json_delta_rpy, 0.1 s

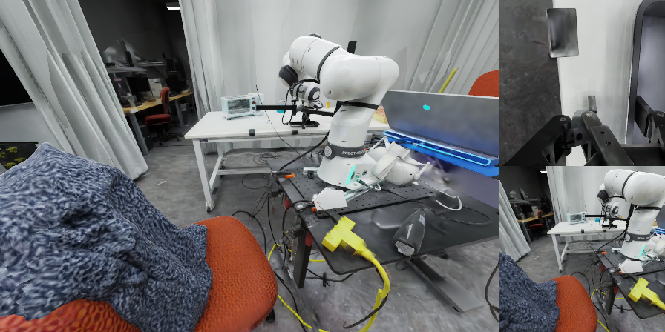R 226 724 18, -9 23 -97, 23 95 21, 40. Camera -416 -478 390, 14 87 -48, 98 -19 -5

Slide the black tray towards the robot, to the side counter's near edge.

{"arm": {"position": {"x": 0.8, "y": -0.1, "z": 0.1}}}
